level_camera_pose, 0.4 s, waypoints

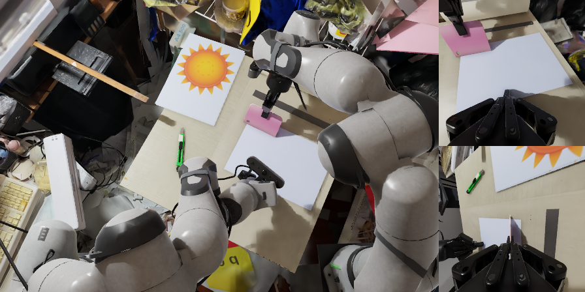R 150 1144 495, -23 87 -43, 41 49 77, 4. L 134 1190 280, 34 85 41, 75 1 -66, 0. Camera 1207, 0 95 32, 100 0 0
R537786374477587457541549577004 L534798320534585541575501434000

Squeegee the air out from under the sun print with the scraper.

R545789390480589460540545580000 L534800320534585541575502434000
